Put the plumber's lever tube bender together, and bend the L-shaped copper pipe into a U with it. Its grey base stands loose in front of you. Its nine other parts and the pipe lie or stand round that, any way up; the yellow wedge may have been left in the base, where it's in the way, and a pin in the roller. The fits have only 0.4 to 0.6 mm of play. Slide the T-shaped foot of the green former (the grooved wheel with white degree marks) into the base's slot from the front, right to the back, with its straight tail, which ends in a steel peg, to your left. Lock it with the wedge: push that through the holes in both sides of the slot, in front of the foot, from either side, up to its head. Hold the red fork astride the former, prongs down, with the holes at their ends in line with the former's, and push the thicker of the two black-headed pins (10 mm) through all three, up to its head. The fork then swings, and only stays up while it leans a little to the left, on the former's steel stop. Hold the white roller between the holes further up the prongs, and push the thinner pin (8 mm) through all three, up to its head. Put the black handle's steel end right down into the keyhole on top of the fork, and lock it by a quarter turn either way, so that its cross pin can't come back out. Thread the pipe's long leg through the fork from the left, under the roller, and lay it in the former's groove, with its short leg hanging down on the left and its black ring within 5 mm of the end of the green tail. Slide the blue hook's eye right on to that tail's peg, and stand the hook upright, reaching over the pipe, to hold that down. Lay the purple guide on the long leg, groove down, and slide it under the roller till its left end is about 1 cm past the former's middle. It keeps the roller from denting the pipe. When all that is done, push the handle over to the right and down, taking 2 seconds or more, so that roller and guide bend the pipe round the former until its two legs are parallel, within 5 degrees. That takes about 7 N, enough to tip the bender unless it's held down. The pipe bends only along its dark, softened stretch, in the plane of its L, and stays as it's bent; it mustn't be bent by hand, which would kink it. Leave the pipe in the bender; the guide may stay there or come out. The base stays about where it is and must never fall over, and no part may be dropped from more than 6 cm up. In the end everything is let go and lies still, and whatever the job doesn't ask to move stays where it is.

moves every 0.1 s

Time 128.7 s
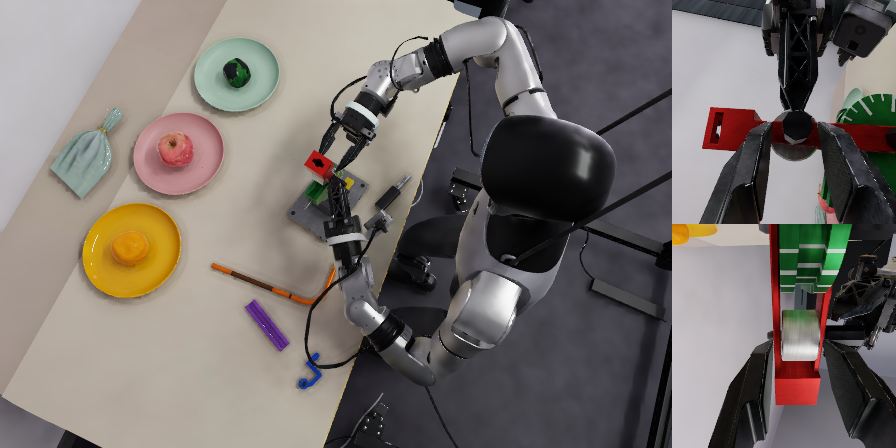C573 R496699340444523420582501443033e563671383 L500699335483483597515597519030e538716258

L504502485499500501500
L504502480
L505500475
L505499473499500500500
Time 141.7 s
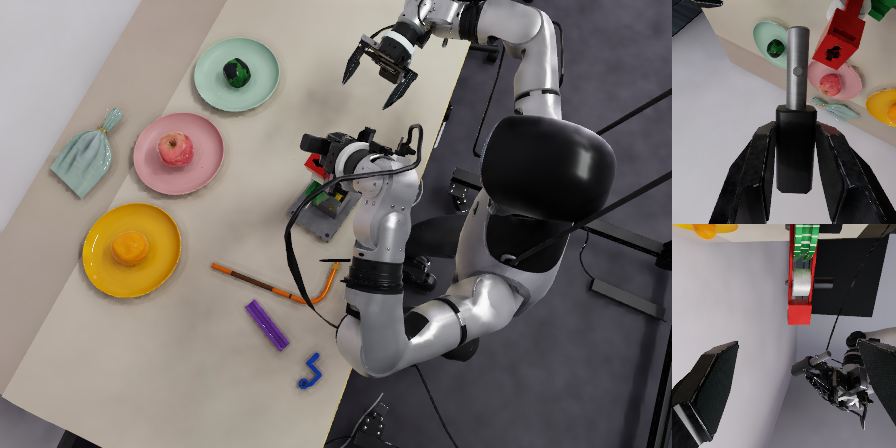C573 R512690370444522420582502443080e575667385 L496663333456568559468550420024e511650263

L487507506494504521490
L487508506494504521490
L488508506494503519490
L490506504496502513490
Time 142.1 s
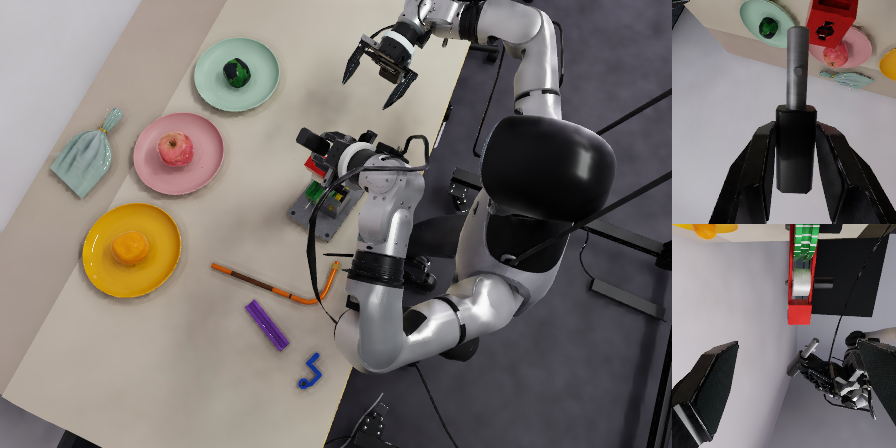C573 R512690370444522420582502443080e575667385 L493665335445560558454536419024e511650264

L491505504497501511490
L490505503497501512490
L490505504497501512490
L491504504497502512490
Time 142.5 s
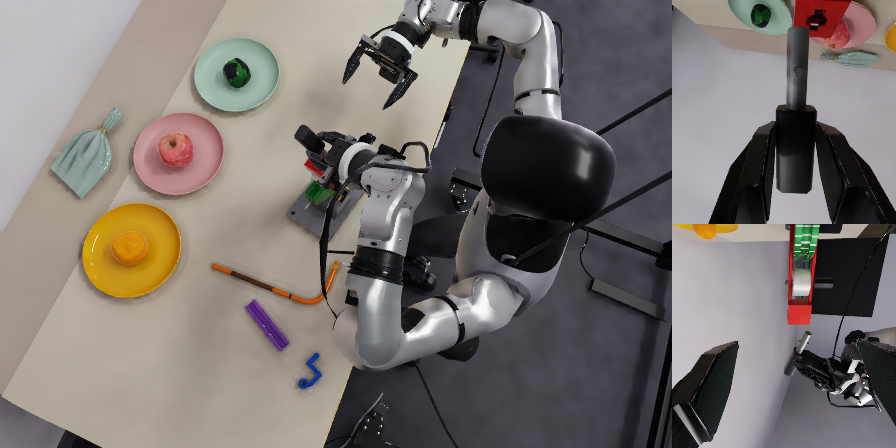C573 R512690370444522420582502443080e575667385 L491667336438554557446524419024e510651265

L491505504496502512490
L493504503497501509490
L495502502499500504490
L495501500
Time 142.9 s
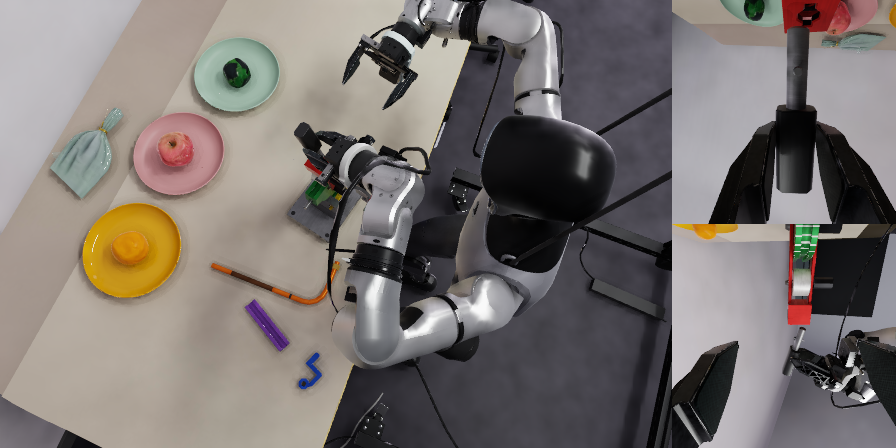C573 R512690370444522420582502443080e575667385 L490668337435549557442516420024e510651266

L496501500
L495501500
L495501500
L496500500
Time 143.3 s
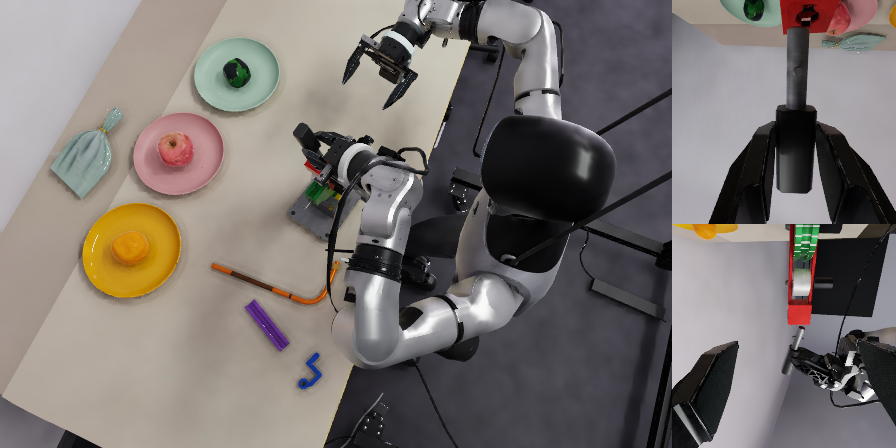C573 R512690370444522420582502443080e575667385 L490668337435550557442516420024e510651266

L497500500
hold
hold
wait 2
L501502499501499501490
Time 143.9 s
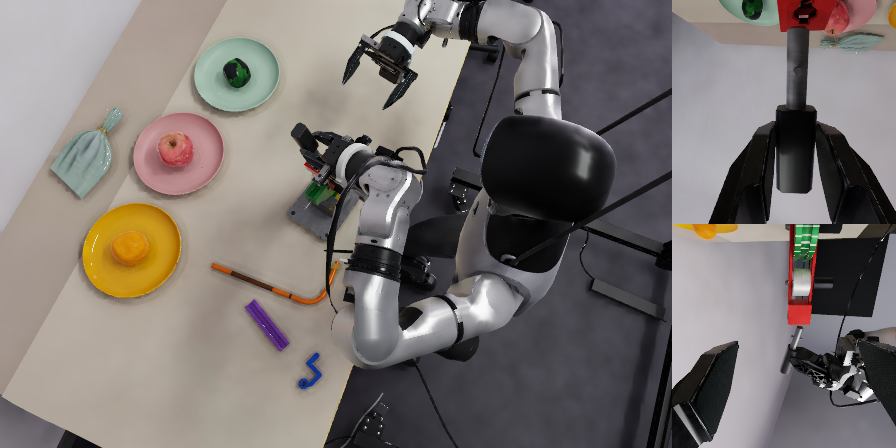C573 R512690370444522420582502443080e575667385 L489668337434549557443517420024e510652266

L501504497503498502490
L502505496503498503490
L501504496503498503490
L501503497501499501490
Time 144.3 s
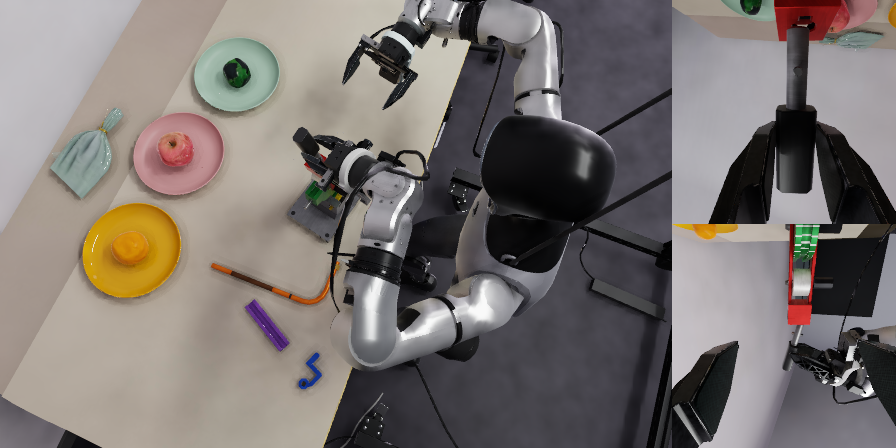C573 R512690370444522420582502443080e575667385 L489670336432546557444518419024e509653265

L500503498
L499503498
L499504499
L499503500
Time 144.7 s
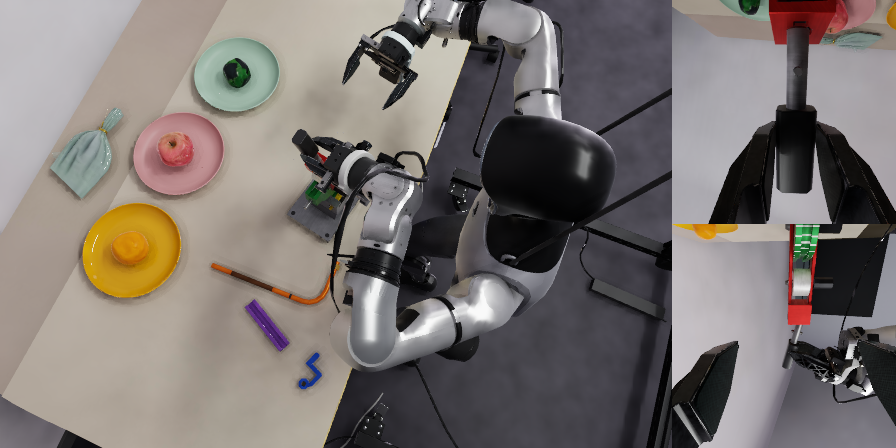C573 R512690370444522420582502443080e575667385 L489671336432546557445518419024e509653265

L499502501
L498502502
L497502502
L499501501500500502490
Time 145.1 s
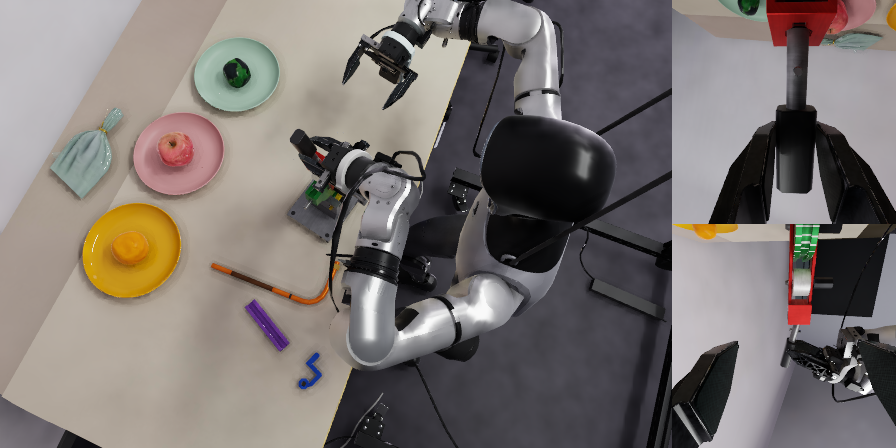C573 R512690370444522420582502443080e575667385 L488671336432546557445518419024e509654266

L501501500501500504490
L504501499503499506490
L505500497504499507490
L506499497505499508490
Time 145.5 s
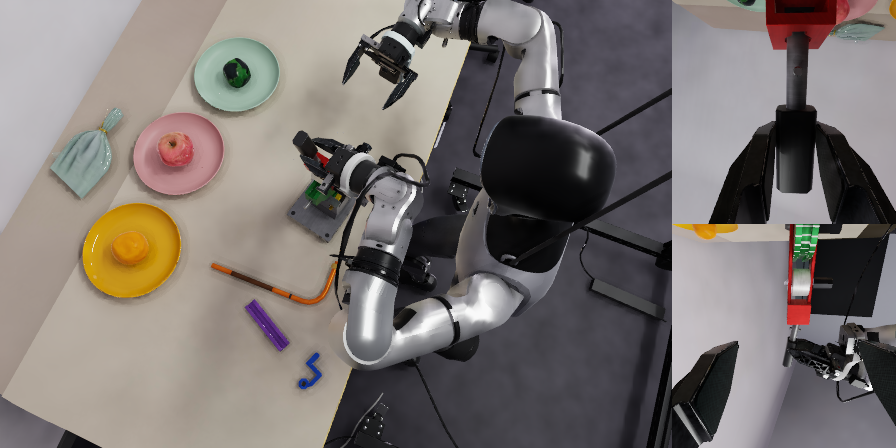C573 R512690370444522420582502443080e575667385 L489672336428540557444517419024e508655266

L506499496506499509490
L506499496506498509490
L507500497505499508490
L506502499503499506490
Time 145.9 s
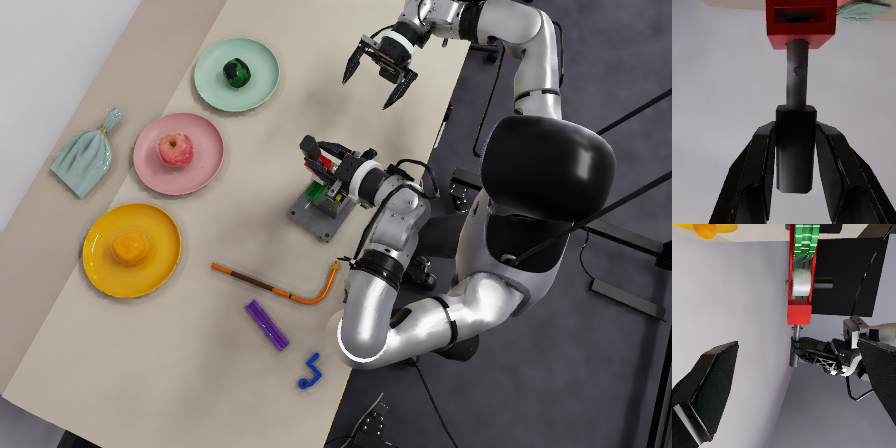C573 R512690370444522420582502443080e575667385 L490672335424530558445518419024e507657266

L504505500501499503490
L503507501499498501490
L503507500499496500490
L503506500500500501490e500497503
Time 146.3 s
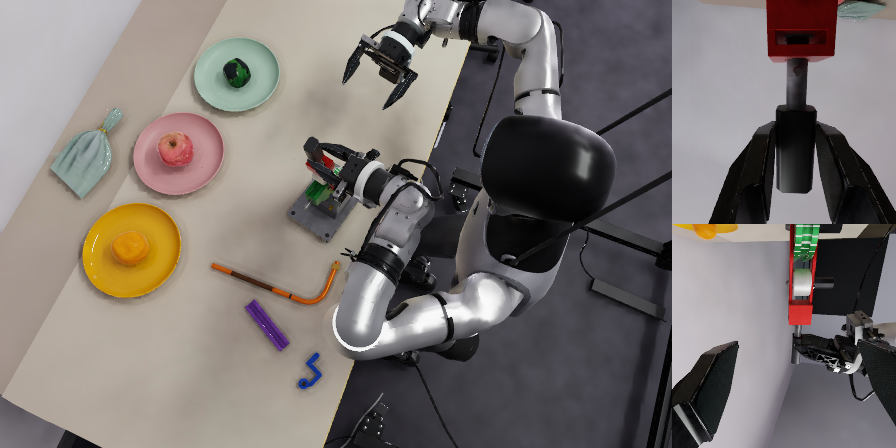C573 R512690370444522420582502443080e575667385 L491674336422528556447517417024e506659269

L501505500500505501490e502497493
L501505500500507501490
L503506501500507501490
L503506501499502501490
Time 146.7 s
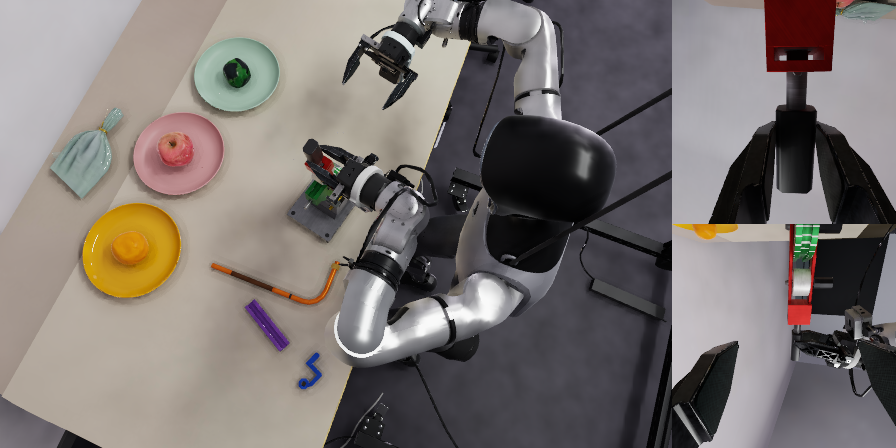C573 R512690370444522420582502443080e575667385 L491675336425527560442517420024e507659267

L503504500499498500490
L502504499499495499490
L501504499499495499490
L501506500499499500490
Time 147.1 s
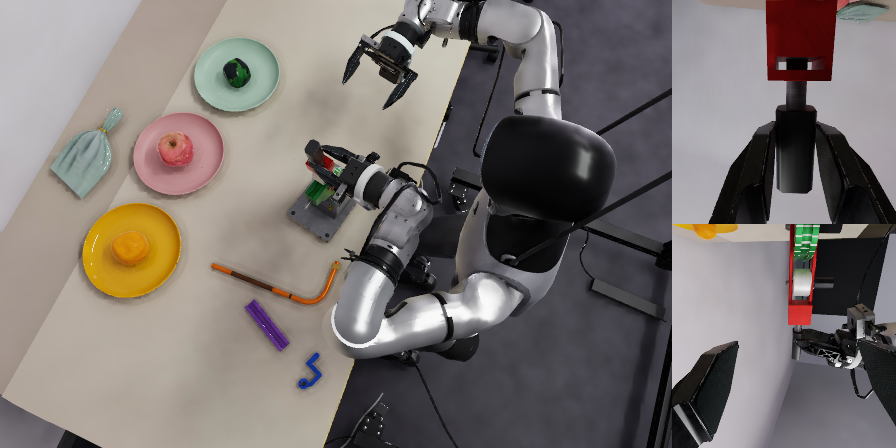C573 R512690370444522420582502443080e575667385 L491677336422528557446517418024e506659270

L501507500499502501490
L502505499
L502504499
L502504499
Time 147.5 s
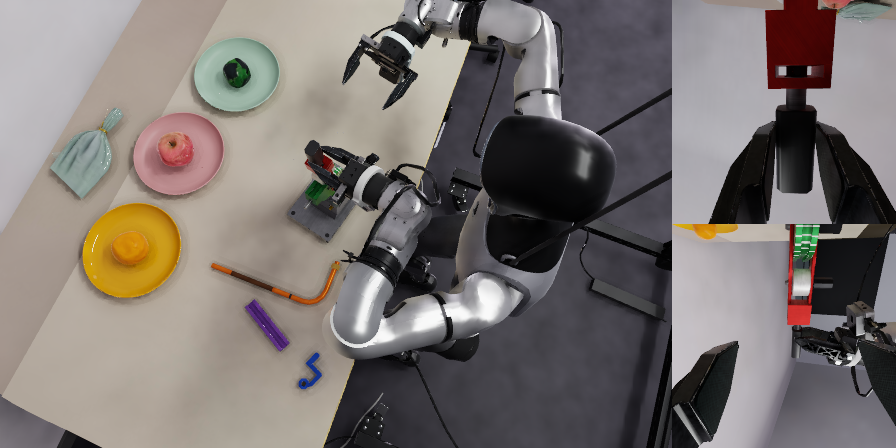C573 R512690370444522420582502443080e575667385 L491677336423526558445517419024e506660269

L502504499e501496500
L502504499e501496500
L502504499
L501504499
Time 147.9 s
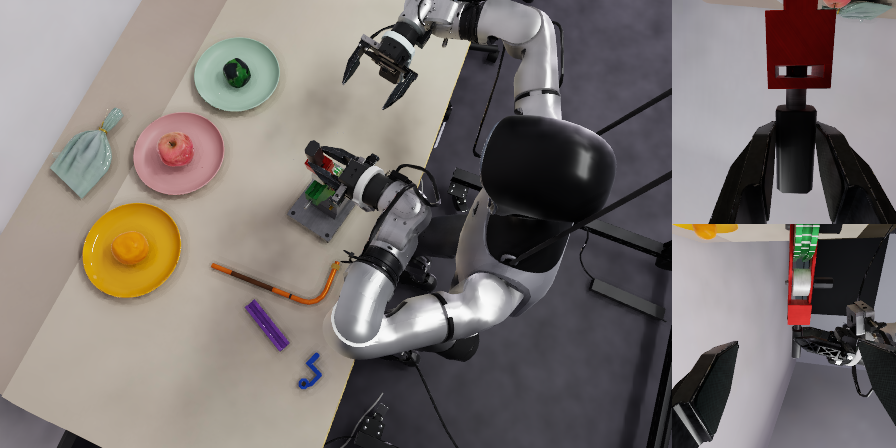C573 R512690370444522420582502443080e575667385 L491677336423526558444517419024e506659269

L501503499
L501503500
L501503500
L501502500
L501502500500506500490
L501501500501512500490
L502501500502517501490
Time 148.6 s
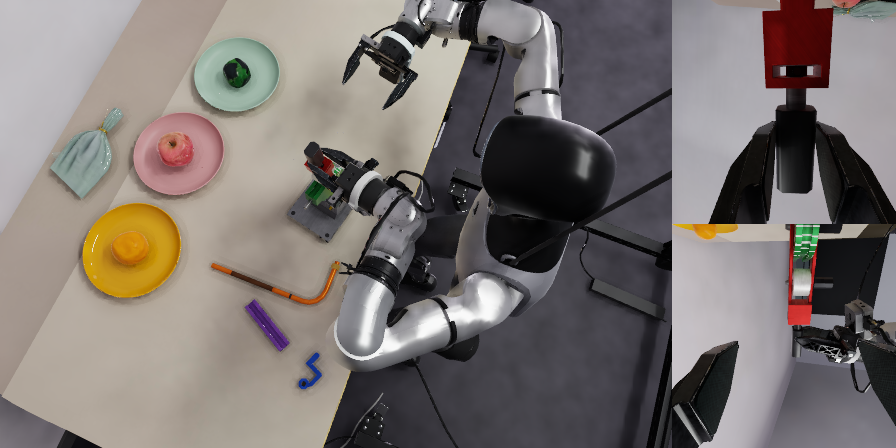C573 R512690370444522420582502443080e575667385 L491677336428525565437518424024e507660264

L503501502502519502490
L503500502502521503490
L503501503501521503490
L503502502500521503490
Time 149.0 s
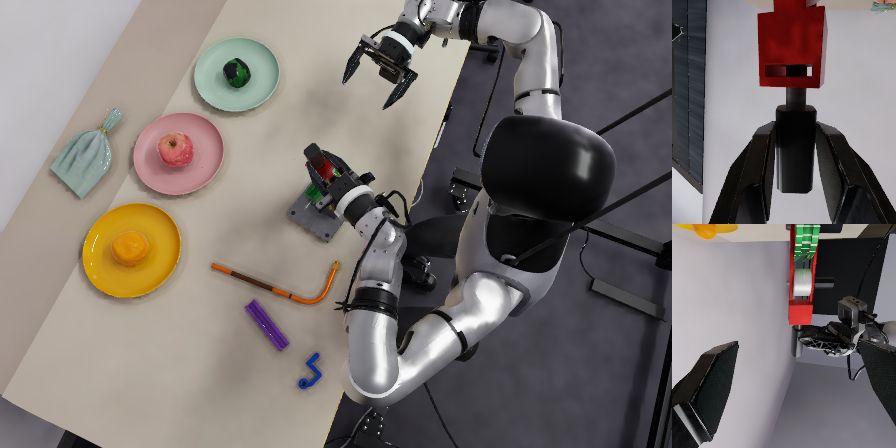C573 R512690370444522420582502443080e575667385 L492677336445521581421519441024e512660254

L503502502501521503490
L503502502501522503490
L503502502501522503490
L503501502501522504490
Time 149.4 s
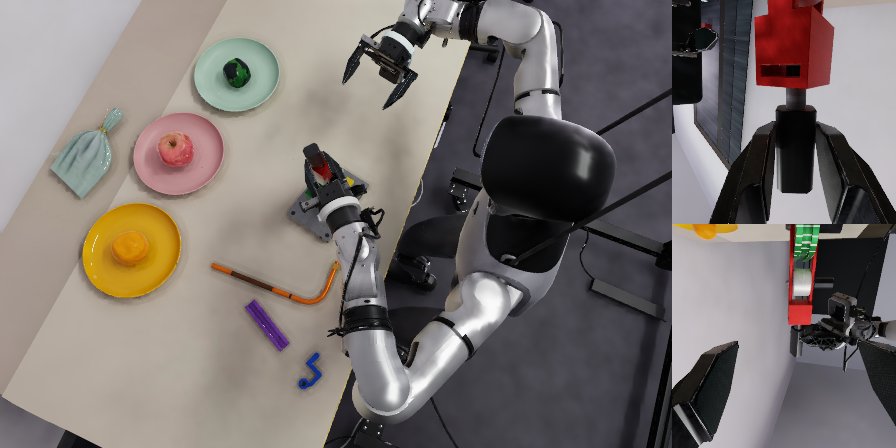C573 R512690370444522420582502443080e575667385 L492677336463518591410518460024e515661249

L502501501501521504490
L502501500501521503490
L502501500501521503490
L502501500501521503490
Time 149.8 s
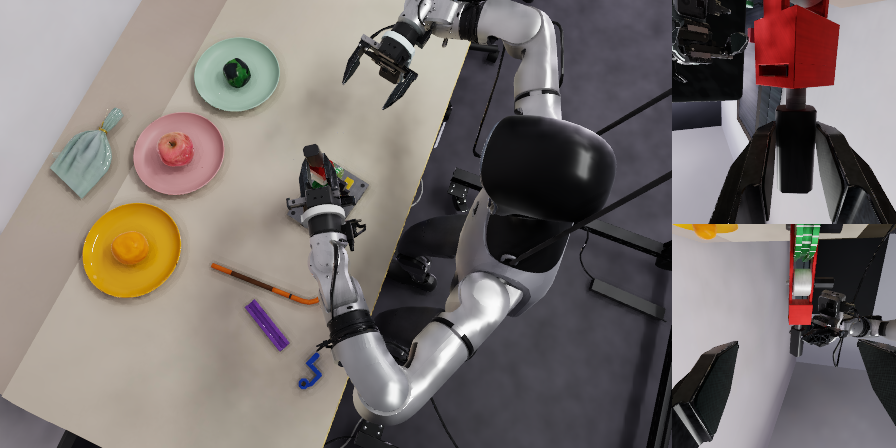C573 R512690370444522420582502443080e575667385 L492677336489514598402515487024e514662250

L502501500501521504490
L502501500501521504490
L501501499501521504490
L501501499501521503490e489510514
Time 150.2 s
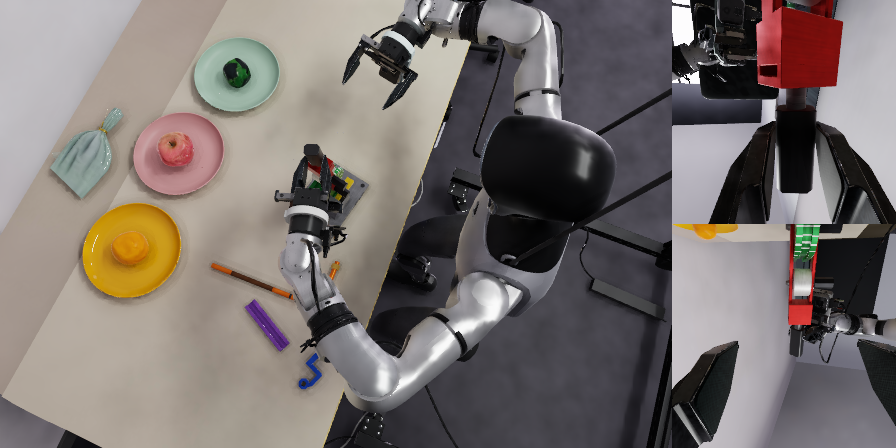C573 R512690370444522420582502443080e575667385 L493677336513511598401511512024e511664254

L501500499501521503490e488511516
L501500499501520503490
L500499498501520504490
L500499498501520504490
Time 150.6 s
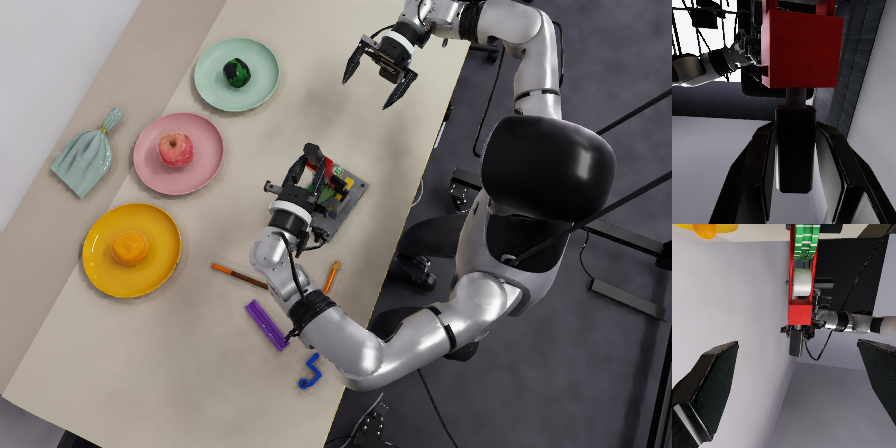C573 R512690370444522420582502443080e575667385 L493677336537510593407507536024e507667261

L500500498501521504490
L500500498501519503490
L500500498501517503490
L499500497500510502490
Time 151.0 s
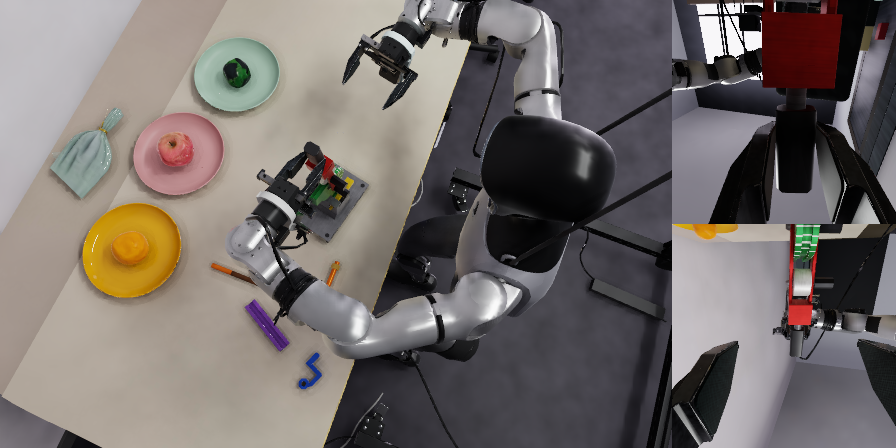C573 R512690370444522420582502443080e575667385 L493677336556508583417503556024e504670270

L499500498500505502490
hold
hold
hold
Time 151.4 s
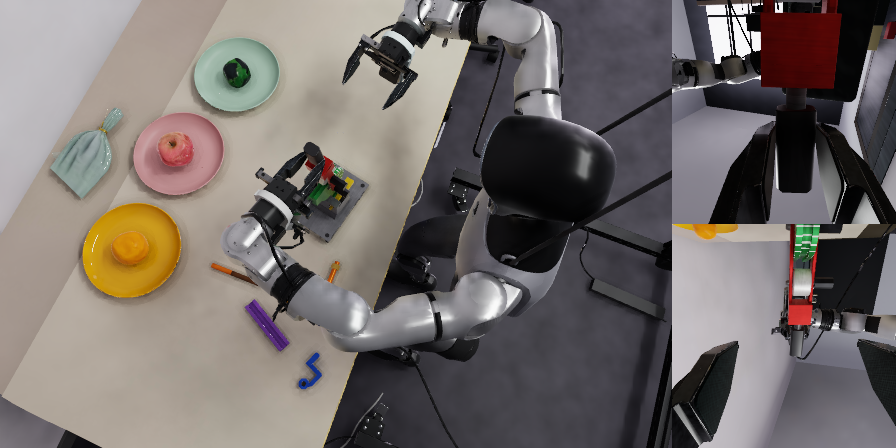C573 R512690370444522420582502443080e575667385 L493677336558508581419503558024e504670272

hold
L501500499499501501516
L501500499499500501516
L500499500500500500512
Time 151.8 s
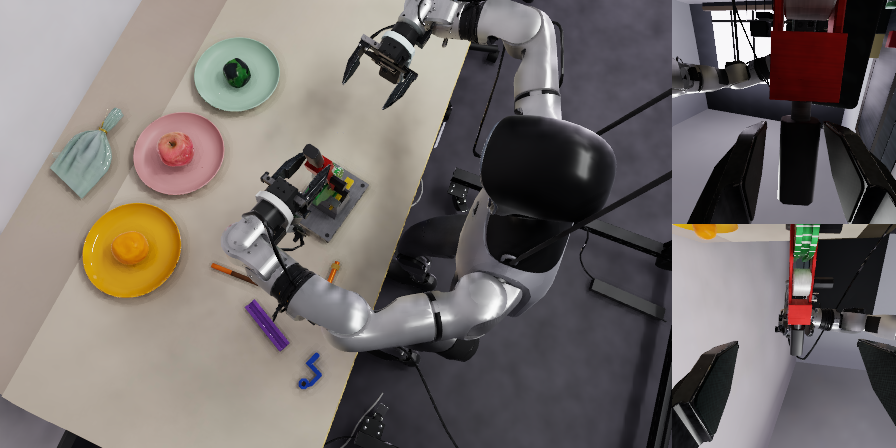C573 R512690370444522420582502443080e575667385 L494679335560511580420505559038e504670272

L499494501
L498494501
L498494501
L499495500
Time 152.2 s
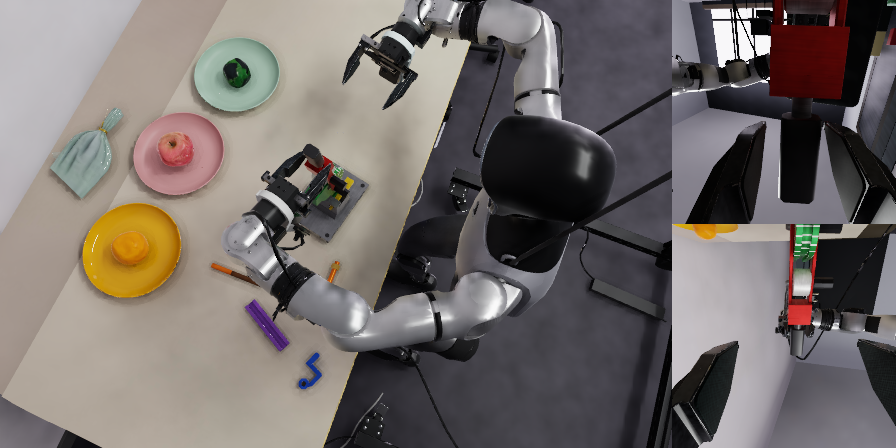C573 R512690370444522420582502443080e575667385 L494678336559510580420504559038e504670272

L496496497
L495497494
L490496488501496500500
L489496485501493500500
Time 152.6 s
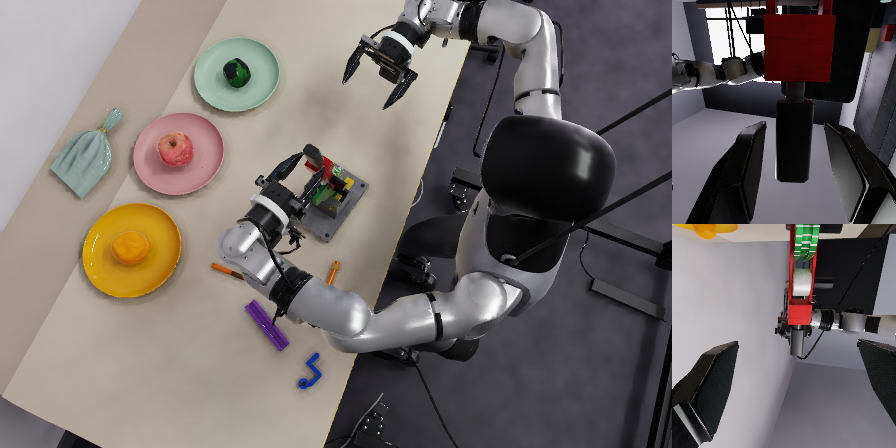C573 R512690370444522420582502443080e575667385 L491677333556510582417503556038e504670271

L487495481501488499500
L486495480501485498500
L484493485502484494500
L483492491502484491500
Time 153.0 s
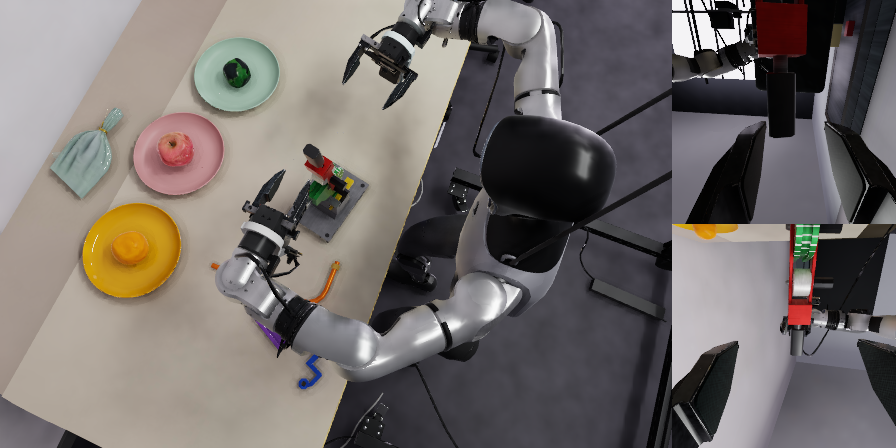C573 R512690370444522420582502443080e575667385 L485674326540507592408504539038e506668262

L480491496503484488500
L477490497504483486500
L476489499504483485500
L476489498504483484500
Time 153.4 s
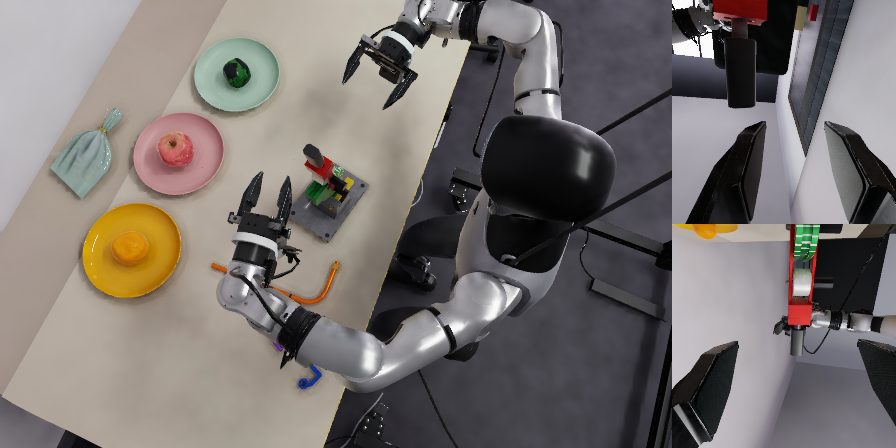C573 R512690370444522420582502443080e575667385 L477670325520498598404518520038e508667259

L476489498504483484500
L476488498505483485500
L476488498505483485500
L476488498505484485500
